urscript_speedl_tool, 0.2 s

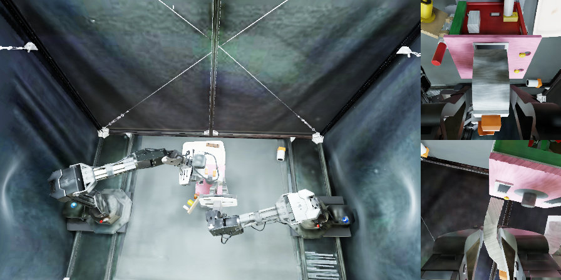R 65 1034 318, 16 35 93, -97 24 7, 16. L -19 1021 343, 64 76 -5, 9 0 100, 44. Camera 1254, 2 90 44, 100 -2 0

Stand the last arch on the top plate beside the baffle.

speedl(in_tool([0.001, -0.002, 0.000, 0.00, 0.00, 0.00]), a=5) # right
rq_move(255) # right
speedl(in_tool([0.000, 0.000, 0.000, 0.00, 0.00, 0.00]), a=5) # left
rq_move(255) # left
